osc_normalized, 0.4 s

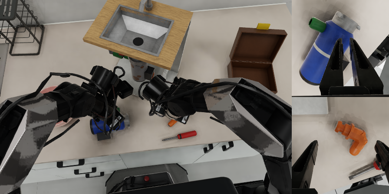R 304 -98 54, 25 -5 -97, -52 -85 -9, 74. L 301 78 90, 8 -33 -94, -81 -57 13, 7. Camera 54 20 763, 41 -6 -91, -14 -99 0

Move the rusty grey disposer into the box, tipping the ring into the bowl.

[0.130, 0.186, 0.199, -0.303, -0.644, 0.336, -0.42, 0.111, -0.011, 0.175, -0.579, 0.297, 0.444, 1.00]
